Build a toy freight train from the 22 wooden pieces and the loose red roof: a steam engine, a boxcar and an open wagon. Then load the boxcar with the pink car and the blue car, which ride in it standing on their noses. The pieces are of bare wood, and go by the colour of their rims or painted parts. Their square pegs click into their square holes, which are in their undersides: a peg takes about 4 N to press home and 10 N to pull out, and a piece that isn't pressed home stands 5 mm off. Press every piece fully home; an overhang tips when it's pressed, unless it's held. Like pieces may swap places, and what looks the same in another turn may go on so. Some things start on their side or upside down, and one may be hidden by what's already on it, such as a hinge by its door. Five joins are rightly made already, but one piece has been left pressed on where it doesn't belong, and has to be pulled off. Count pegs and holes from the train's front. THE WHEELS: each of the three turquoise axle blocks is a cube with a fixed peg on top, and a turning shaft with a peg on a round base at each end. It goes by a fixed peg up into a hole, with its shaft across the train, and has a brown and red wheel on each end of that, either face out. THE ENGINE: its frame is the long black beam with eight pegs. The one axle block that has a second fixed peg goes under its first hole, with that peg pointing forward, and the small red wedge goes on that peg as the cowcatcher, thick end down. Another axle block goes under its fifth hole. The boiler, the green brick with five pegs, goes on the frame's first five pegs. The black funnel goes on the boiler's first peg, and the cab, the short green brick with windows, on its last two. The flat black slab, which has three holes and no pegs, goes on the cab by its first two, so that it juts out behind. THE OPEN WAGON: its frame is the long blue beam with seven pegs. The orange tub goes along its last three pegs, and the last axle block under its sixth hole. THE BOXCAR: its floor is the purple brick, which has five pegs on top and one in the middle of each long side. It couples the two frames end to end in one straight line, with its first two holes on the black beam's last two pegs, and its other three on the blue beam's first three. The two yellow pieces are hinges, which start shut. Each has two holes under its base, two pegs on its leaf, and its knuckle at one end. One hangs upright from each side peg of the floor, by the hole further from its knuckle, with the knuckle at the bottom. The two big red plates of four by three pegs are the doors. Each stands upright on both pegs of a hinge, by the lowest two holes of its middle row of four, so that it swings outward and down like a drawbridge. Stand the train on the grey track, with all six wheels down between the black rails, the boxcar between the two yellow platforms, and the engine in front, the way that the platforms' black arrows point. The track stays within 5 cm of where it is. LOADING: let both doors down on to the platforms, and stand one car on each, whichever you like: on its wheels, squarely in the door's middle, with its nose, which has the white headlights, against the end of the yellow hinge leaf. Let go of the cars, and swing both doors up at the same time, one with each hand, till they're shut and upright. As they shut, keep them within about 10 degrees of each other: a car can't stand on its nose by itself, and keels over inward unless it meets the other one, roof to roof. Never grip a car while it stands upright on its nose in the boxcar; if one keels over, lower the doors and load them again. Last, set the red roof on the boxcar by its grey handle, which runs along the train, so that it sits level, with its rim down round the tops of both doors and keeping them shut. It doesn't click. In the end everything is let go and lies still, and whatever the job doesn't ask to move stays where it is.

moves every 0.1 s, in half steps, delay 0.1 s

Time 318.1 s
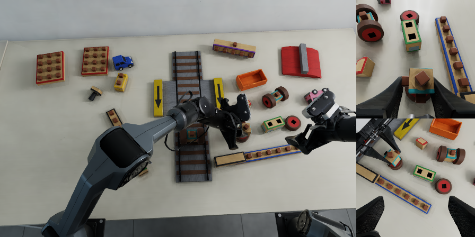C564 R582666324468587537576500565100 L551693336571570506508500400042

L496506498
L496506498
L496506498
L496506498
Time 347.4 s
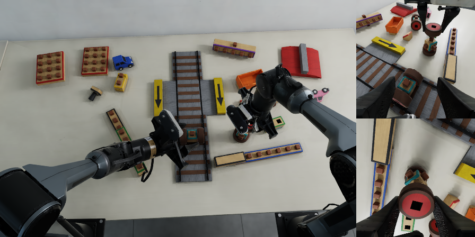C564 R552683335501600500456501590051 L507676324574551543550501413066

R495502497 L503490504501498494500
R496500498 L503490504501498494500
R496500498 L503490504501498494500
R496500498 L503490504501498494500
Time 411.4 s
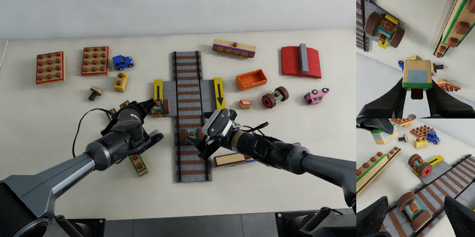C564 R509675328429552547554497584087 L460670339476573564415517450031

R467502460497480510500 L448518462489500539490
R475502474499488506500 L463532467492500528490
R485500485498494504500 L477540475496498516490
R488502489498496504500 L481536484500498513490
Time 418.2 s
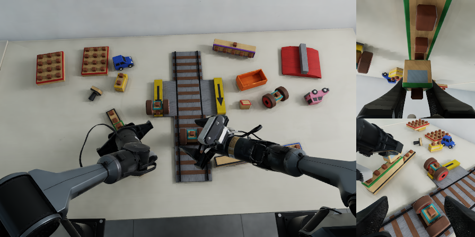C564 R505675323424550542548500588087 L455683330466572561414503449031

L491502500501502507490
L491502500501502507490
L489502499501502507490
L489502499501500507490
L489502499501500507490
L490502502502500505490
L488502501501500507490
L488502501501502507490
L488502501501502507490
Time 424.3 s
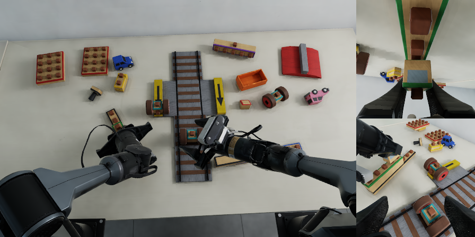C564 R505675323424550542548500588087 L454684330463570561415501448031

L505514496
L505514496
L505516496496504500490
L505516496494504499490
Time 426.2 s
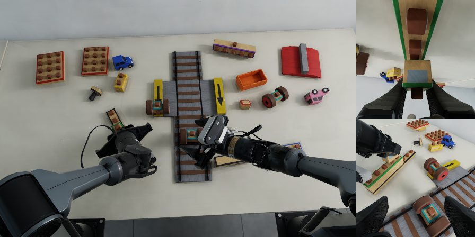C564 R505675323424550542548500588087 L454682329463571560415500448031

L499464520500504500490
L499488511
L503504504
L504510502
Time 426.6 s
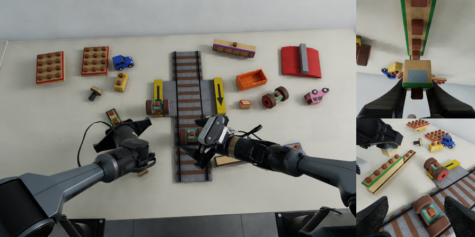C564 R505675323424550542548500588087 L454678331463571560414499449031

L506514501
L506516501
L510512503
L509508505499506497490
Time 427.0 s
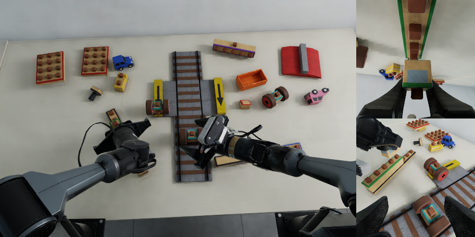C564 R505675323424550542548500588087 L453680330462571560415499447031

L509504505499506497490
L509502505498506499490
L506502505
L506502505
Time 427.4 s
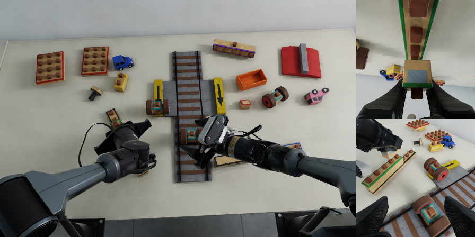C564 R505675323424550542548500588087 L454681330463571560414499448031

L506502505
L506502505
L506502505
L506502505
L506500505
L504500505
L503498504
L503498504
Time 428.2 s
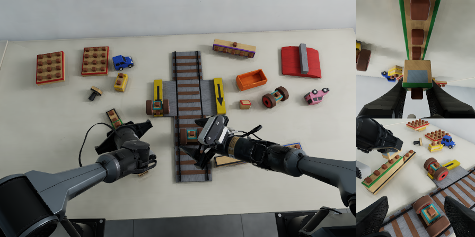C564 R505675323424550542548500588087 L454681331464572560414499449031

L503498504
L503498504
L501498503
L503496504
L503496504
L501498503
L501498503
L503504504
L504508502503500499490
L504512502
L503512499
L502510496
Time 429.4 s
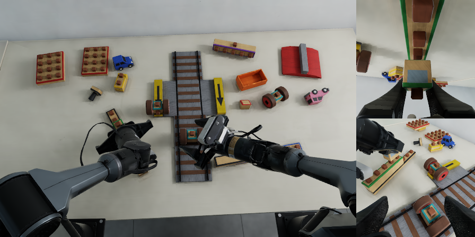C564 R505675323424550542548500588087 L455682331464571560414499449031

L501508494
L503506495
L502504496
L502504496
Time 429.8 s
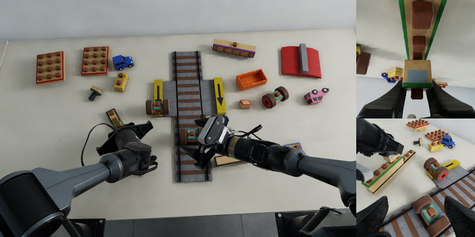C564 R505675323424550542548500588087 L455683331464571560414499449031

L502504496
L502502496
L501502498
hold
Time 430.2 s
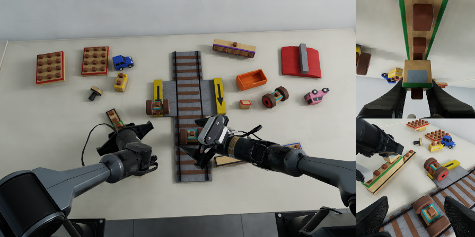C564 R505675323424550542548500588087 L455683331464571560414499449031

hold
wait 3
L500502496
L501502494502498501490
L501500494
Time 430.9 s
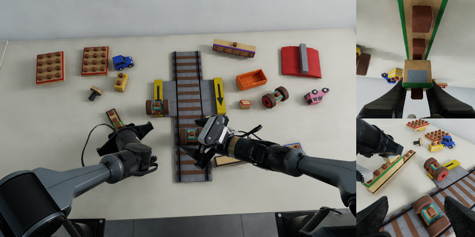C564 R505675323424550542548500588087 L455684330464571561414500449031

hold
L496498500
L494498503
L495498502
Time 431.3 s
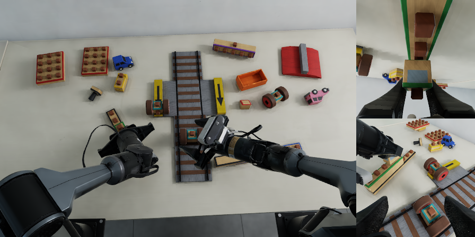C564 R505675323424550542548500588087 L455684330464571561414500449031

L493498501
L493498501
L493498501
L493498501
L493498501
L495498502
L496498500
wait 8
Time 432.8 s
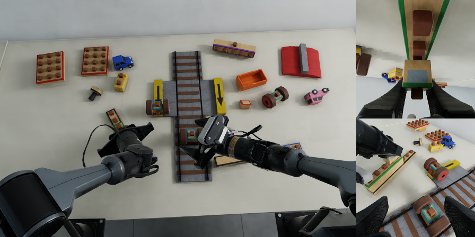C564 R505675323424550542548500588087 L455684330463570561414499449031

hold
L498500499
hold
hold
hold
L499502502
L499502502
L500500500
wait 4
L500502500
L502504501
L502506501
L502506501
L503508499498502499490
L504510497
L505512496
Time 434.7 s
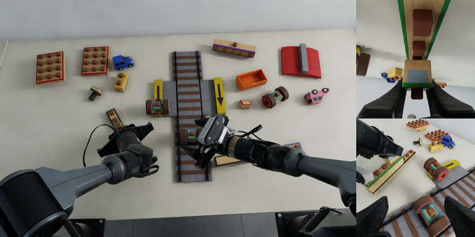C564 R505675323424550542548500588087 L455684330463570561414499449031

L505512496
L505512494
L505510494
L506508497
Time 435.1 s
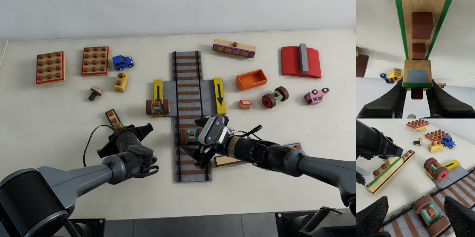C564 R505675323424550542548500588087 L454685330462570560415499448031

L508508497
L508508497
L508506497
L508506497
L508506497
L508506497
L508506497
L508506497
L506506497
L507504499
L505504498
L505504498
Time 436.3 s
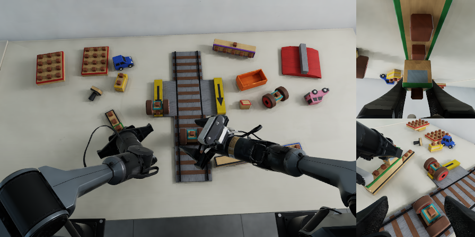C564 R505675323424550542548500588087 L455686330463570560414499449031

L505504498
L505504498
L505504498
L505504498
L505504498
L505504498
L505502498
L503502499
L500516496495500497490
L500528491490500497490
L503554477483500494490
L505578464476500490490
L507582461474500489490
L508570463478500491490
L508566466478500491490
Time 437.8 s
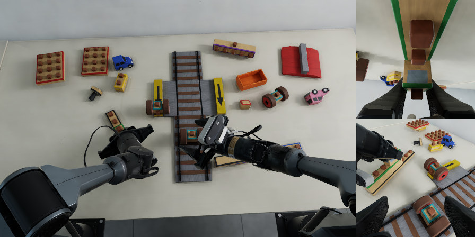C564 R505675323424550542548500588087 L455687329464571560414499449031

L508566466478500491490
L508566466479500489490
L506536483488502494490
L504508502499502497490
L502496505501500498490
L496490507504500502490
L495490506
L495488504
L495490504
L495490504
L495490504
L495490504
L495490504
L495490504
L495492504
L498492504
L496492503
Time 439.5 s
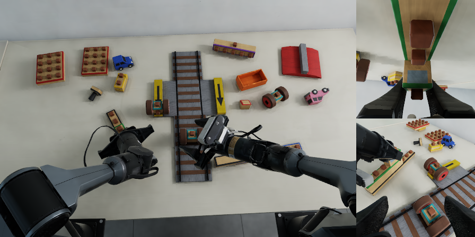C564 R505675323424550542548500588087 L455687330464571560414499450031

L496492503
L496492503
L496492503
L496492503
L496494503
L496494503
L496496503
L496496503
L496496503
L496496503
L496496503
L496496503
L496496503
L496496503
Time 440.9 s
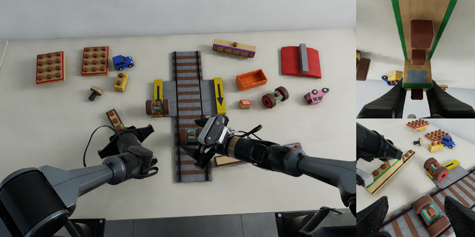C564 R505675323424550542548500588087 L455686330464571561414499450031

hold
hold
hold
hold
R520494522498514499468 L503500499500500500525
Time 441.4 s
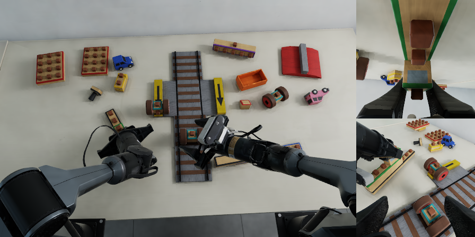C564 R505675323424550542548500587081 L455686330464571561414499449033

R542488544494528499468 L504502497501500503525
R543488543494528499482 L502504496501500503520
R555484551491536500500 L502506496
R563482557490540502500 L505508496
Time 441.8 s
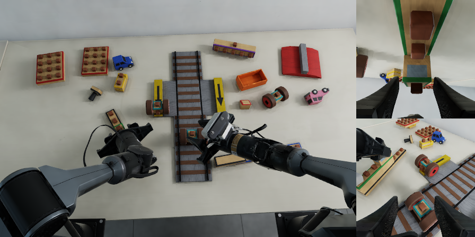C564 R512675329432554550561503579057 L454685330462570561415499448055

R574482561488546501500 L505508496
R577482560487548503500 L505510496
R578482554487548504500 L507496490
R579484548485548503500 L510482485
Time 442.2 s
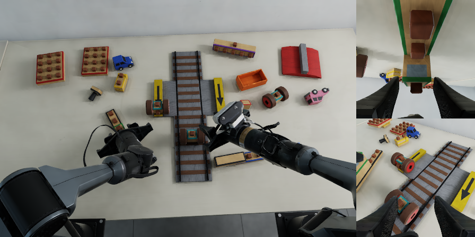C564 R523674336444558560577509563057 L454685330462569561415499448055

R580488541484548505500 L515456479
R581490535482546504500 L517438471
R577492529481546506500 L513458475495502502500
R578492524481546506500 L506484483495502502500
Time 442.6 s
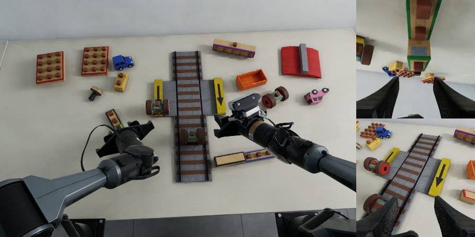C564 R535675341460564566590515541057 L456675328462569562414500448055

R575494516480544508500 L504506488495502502500
R573498511479544510500 L506510492
R569500506479544510500 L506510492
R566500503477544510500 L505510494
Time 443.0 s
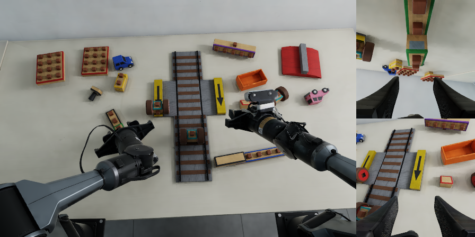C564 R548676343474572565596523512057 L456674327462569562414499448055

R564500497477542510500 L505510494
R562502494477540510500 L505510494
R556504488476540512500 L505510494
R553504485476538512500 L505510494
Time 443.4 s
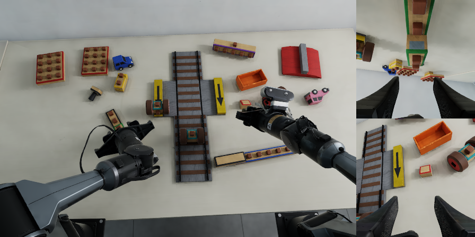C564 R556679341483579559595528489057 L456674327462569562414499448055

R548504482475538514500 L505508494
R542504479475538514500 L505508496
R538504475474538516500 L502506496
R534504473472538515500 L501506498
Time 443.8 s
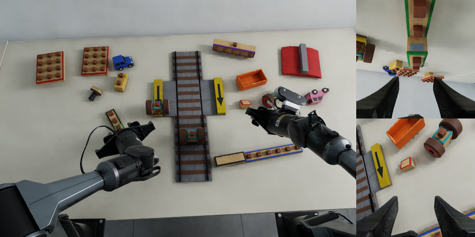C564 R563681338489586549589531465057 L456675326462569561414499448055

R529504470471536517500 L501506498
R525504470470536518500 L501506498
R519504467470534518500 L501506498
R515504467469534520500 L501506498
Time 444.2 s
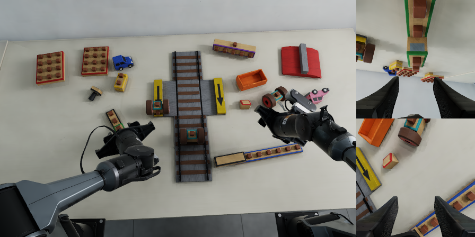C564 R568683332489593536575531442057 L456675326462569561414499448055

R509506464468534519500 L501506498
R505506464467534521500 L501504498
R500504464467532521500 L501504498
R498502465466530523500 L501504498
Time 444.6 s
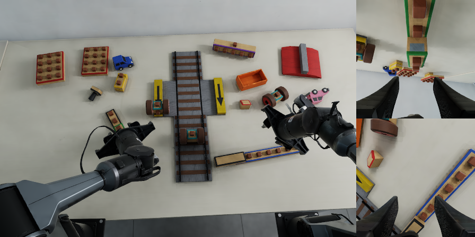C564 R568684326484596522559527424057 L457675326462570561414499449055

R493498465467530524500 L503504499
R491496466467530526500 L500504500
R487492469467528526500 L500504500
R484488469466528527500
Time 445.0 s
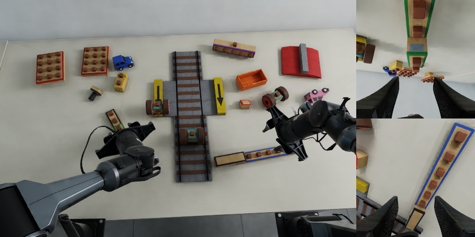C564 R567684322475596511544522413057 L457675326462570561414499449055

R481486472466526527500
R478482473465526529500
R476482476465524529500
R475480478466524532500
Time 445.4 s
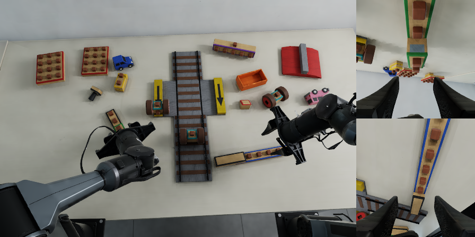C564 R564682318460591497527509404057 L457675326462570561414498449055

R477502484474516525500
R479518489483510516500
R482528491488506510500
R487528491492504507500
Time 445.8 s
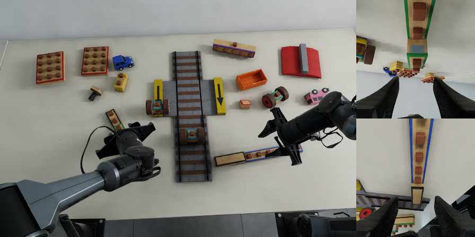C564 R561684317451587492519502402057 L457675326463570561414498449055

R490526493495500504500
R493522496
R494520495
R494518495
